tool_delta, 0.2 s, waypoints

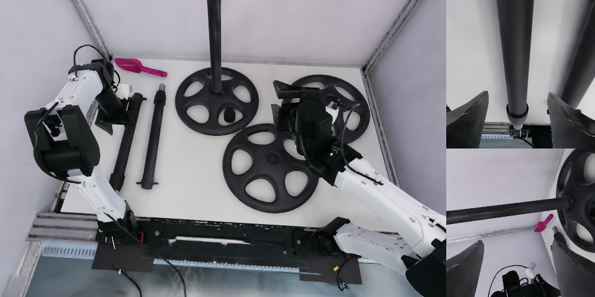R 154 541 441, -4 23 97, 8 97 -23, 75. L -349 735 448, 0 100 5, 100 0 -5, 66. Camera 825, 0 89 46, 100 0 0

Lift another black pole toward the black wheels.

R500500500500500500501 L489499503499492499499
